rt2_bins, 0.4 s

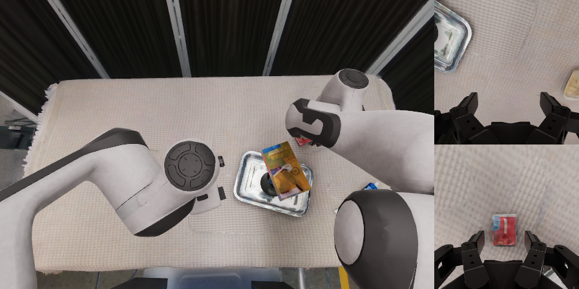R 588 -352 45, -1 0 -100, -90 -43 1, 56. L 402 23 220, 24 8 -97, -32 95 0, 85. Camera 229 -46 854, 36 2 -93, 2 -100 -1

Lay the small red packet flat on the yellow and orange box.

0 132 128 115 128 128 131 87 128 128 128 127 127 128 0
